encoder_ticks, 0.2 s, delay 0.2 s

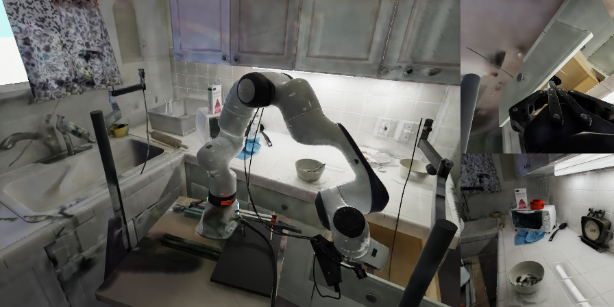R joints -104 21 -18 -123 53 128 -92, -191 -515 -20, 47 -25 -85, 84 44 33, 0. Camera -877 -304 676, 86 26 -44, 29 -96 0
870,2292,1845,644,2649,3507,998,0

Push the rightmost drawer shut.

778,2409,1851,697,2819,3436,996,0
